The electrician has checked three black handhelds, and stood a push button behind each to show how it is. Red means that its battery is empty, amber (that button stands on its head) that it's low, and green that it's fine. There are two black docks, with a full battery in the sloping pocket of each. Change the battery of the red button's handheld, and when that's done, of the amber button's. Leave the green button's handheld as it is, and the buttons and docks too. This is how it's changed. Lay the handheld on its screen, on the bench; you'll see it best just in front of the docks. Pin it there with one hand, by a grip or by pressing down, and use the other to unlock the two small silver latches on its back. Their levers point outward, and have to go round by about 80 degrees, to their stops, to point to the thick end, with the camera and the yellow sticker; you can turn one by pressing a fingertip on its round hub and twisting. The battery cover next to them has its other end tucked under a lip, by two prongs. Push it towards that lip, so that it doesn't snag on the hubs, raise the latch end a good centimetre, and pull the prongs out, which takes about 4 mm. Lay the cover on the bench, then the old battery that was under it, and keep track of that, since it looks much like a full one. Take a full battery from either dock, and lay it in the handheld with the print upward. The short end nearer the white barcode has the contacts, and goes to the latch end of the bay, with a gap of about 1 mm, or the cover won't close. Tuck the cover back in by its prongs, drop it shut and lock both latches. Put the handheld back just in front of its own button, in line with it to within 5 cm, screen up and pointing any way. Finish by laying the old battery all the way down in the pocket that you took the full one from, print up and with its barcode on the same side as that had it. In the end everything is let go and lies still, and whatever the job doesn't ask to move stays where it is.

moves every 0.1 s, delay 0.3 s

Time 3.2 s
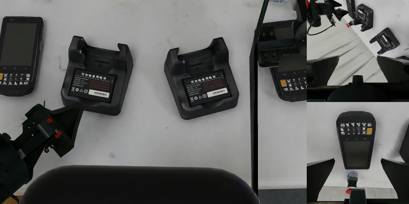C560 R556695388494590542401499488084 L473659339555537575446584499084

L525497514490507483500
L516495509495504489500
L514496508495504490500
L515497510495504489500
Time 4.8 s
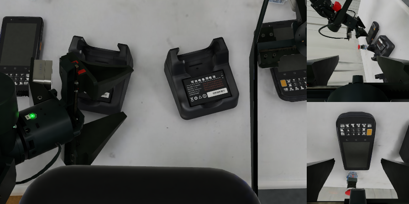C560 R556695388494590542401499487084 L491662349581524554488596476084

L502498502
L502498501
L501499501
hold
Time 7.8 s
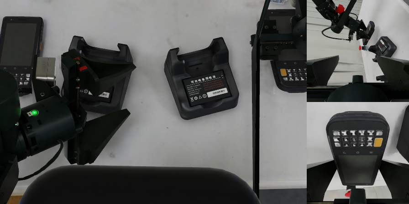C560 R553694390483589542402483495069 L491661350581522554489597477084

R487466495505507521490
R486468496505507522490
R484470496505508522490
R482472496505508521490
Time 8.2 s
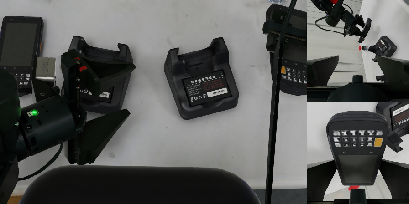C560 R550686385467583544409460507069 L491661350581522554489597477084

R480472497505507521490
R478473498506507522490
R476475498506507522490
R474476499506507522490
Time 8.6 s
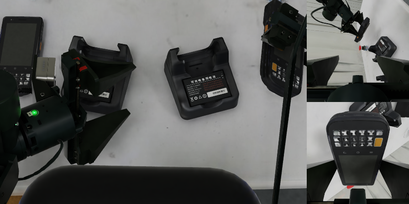C560 R545681381453573549423439517069 L491661350581522554489597477084

R472476499506507522490
R471477499507507522490
R471477499507507521490
R471477500507507521490
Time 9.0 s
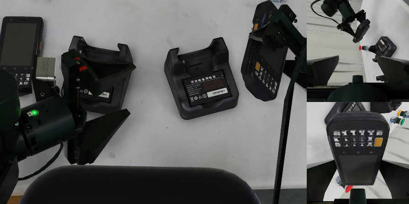C560 R537678377443560556443422525069 L491661350581522554489597477084

R472476500507507521490
R472476500508507522490
R473477500507508521490
R484480502506505514490
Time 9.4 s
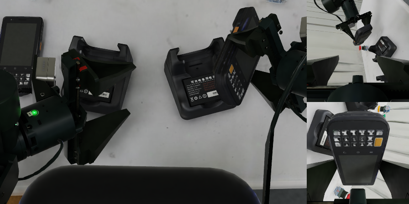C560 R526676375436544563466410529069 L491661350581522554489597477084

R487482502506505512490
R487483501506506512490
R485485500506505513490
R489484501506502509490
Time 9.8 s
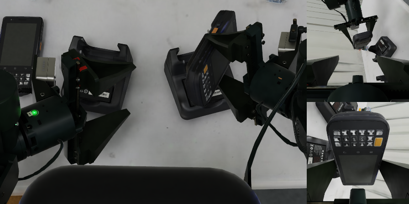C560 R519673373434530569487405529069 L491661350581522554489597477084

R493484502506503507490
R495485502505504507490
R493486501505503507490
R492486501505502507490
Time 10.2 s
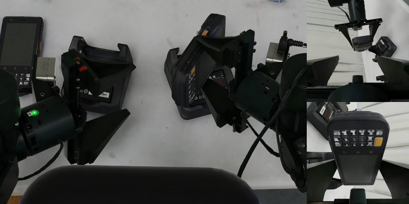C560 R514672372435522573499404529069 L491661350581522554489597477084

R493485501506503506490
R493486501505503506490
R494486501505503505490
R498487502505502504490
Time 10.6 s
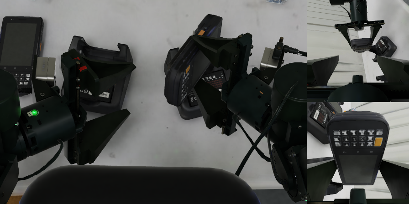C560 R511672371436517575508404529069 L491661350581522554489597477084

R501487503505501502490
R501488503505500501490
R501488502505500500490
R501488503505501500490
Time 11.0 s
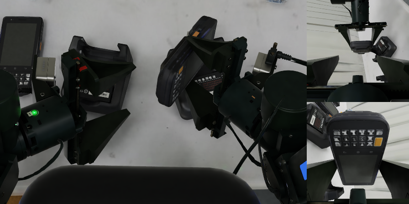C560 R509671371437515576512405528069 L491661350581522554489597477084

R501489502504500500490
R500491502503500500490
R500494501
R500497501
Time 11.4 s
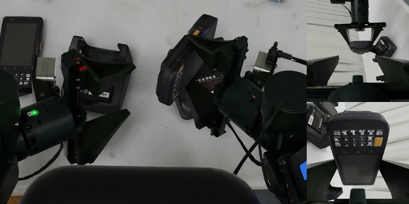C560 R509670371437513576512404527069 L491661350581522554489597477084

hold
hold
hold
hold
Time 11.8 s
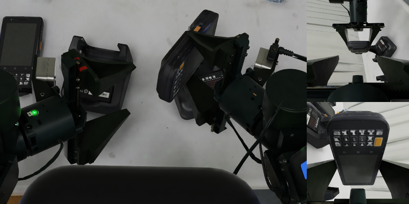C560 R509669371437512577512404525069 L491661350581522554489597477084

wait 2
L511504507
L521507514499499499500
L518505512
L514503511
L514503511
L515504510
L509503507
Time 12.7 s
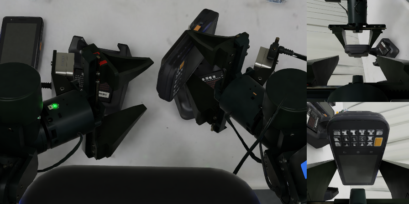C560 R509669371437512577512404525069 L498663354582522553489597477084

L507502506
L507502506
L508502505
L507503505
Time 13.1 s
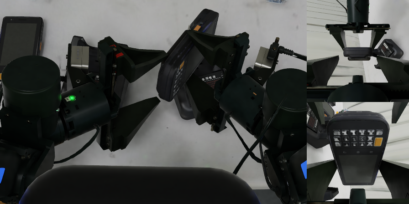C560 R509669371437512577512404525069 L502664357582522553489597477084

L507502505
L504502504
L503502503
L504503503
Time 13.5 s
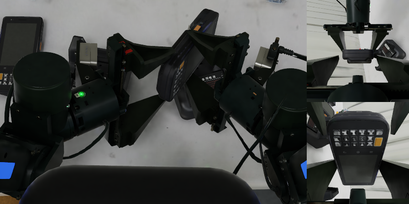C560 R509669371437512577512404525069 L505665359582522553489597477084

L504502502
L502501501
L500501501499499500460
L500501501499499500460
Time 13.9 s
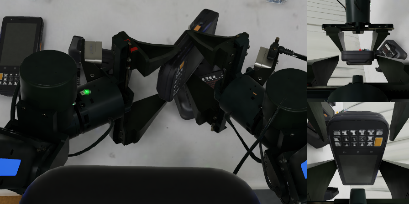C560 R509669371437512577512404525069 L506665360582522553489597477084

L500501501499499500460
L500500501499499500460
L500500501499499500460
L500500501499499500460
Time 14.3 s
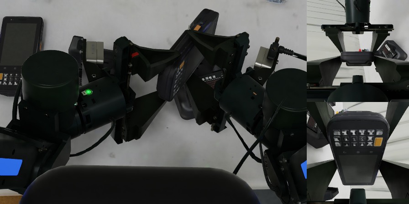C560 R509669372437512577512404525069 L506665360582522553489597476068

hold
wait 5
R500499499501500500515
R501499499501500500515
R510498488
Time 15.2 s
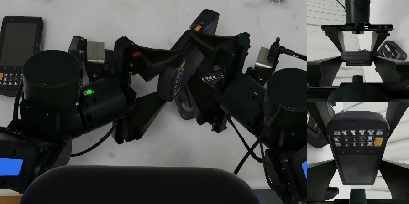C560 R510669372437512577513404525069 L506665360582523553489596476068

R519500476499500500489
R525500470499500500487 L500498500503502500490
R517500481499500500492 L500498500503501500490
R517507483494498495485 L502496499503502499490
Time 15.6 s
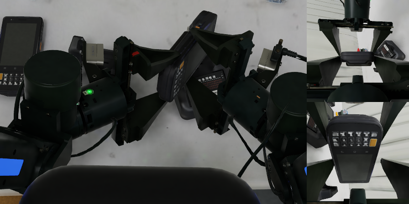C560 R512668367437511577512404524079 L506666360581524554490596473068

R523514480489495490486 L503494498503503499490
R530520482485494485479 L499499495509506502490
R528525484482493483485 L493505492514510505490
R526527484480492482479 L489509491517511507490
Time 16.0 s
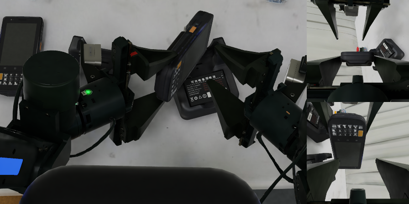C560 R521663362437512576507403522058 L505667360580524555489596474068

R526527484480491482486 L488510492518511508490
R524527484480491483479 L489509492519511508490
R521526482481492483485 L491509490518512508490
R515525482481492483481 L490509489518512508490
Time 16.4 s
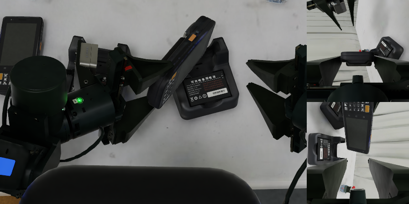C560 R533667359438537569483408535032 L502669358584522549479598493068

R512525484482492483488 L489510489518512507490
R507526484481493482488 L489511489518512507490
R504528484481493482495 L490512489518513508490
R497527484481493482500 L491512489517513508490
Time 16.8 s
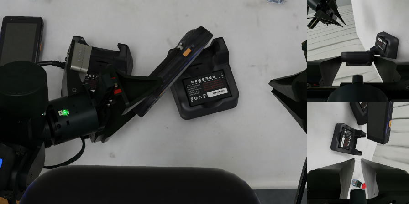C560 R540671357443560556460420545005 L498673355588520542470594518068

R492527485481494483500 L491513489516513508490
R487528485481494483500 L491513490517513508490
R484528486481494482500 L492513490517513508490
R491521486486497488500 L493514490516513507490
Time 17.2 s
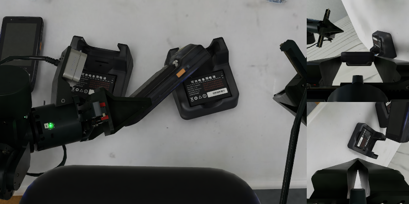C560 R540678356455580540439440551000 L494677352591522534464584541068

R499514486490500495500 L494514489516513507490
R504509488493502498500 L495514489516513507490
R503508490493502499500 L496514489516514506490
R502508490493501499500 L497515490515514506490
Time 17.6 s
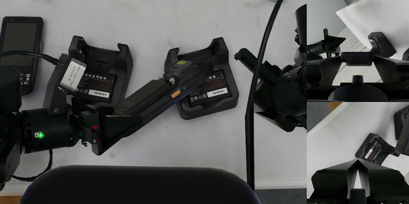C560 R535682355466589529427455552000 L490682350592526528462567563068

R502508489493501500500 L498515490514514506490
R501507491495501500500 L500515490514514506490
R501504495 L500516490514514505490
R500503497 L501517491514514505490
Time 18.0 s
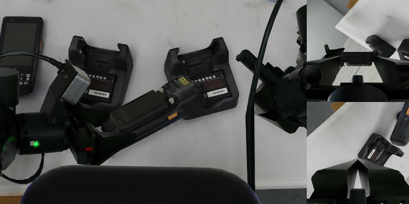C560 R535684353467591526427458554000 L489688349592532521465547581068

R500502498 L501517492514513505490
R491508499495498493500 L501517493514513506490
R482514499491495487500 L502518492513513506490
R476517498489493483500 L503517491512512506490
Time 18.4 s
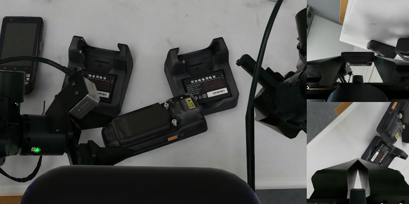C560 R535684352467591525428459555000 L488694349591538515474524594068

R480516497489494484500 L503515491510511505490
R488511497492497488500 L502510492506508502490
R491508497493497490500 L502509492501505499490
R492507499494498491500 L502508491497503498490
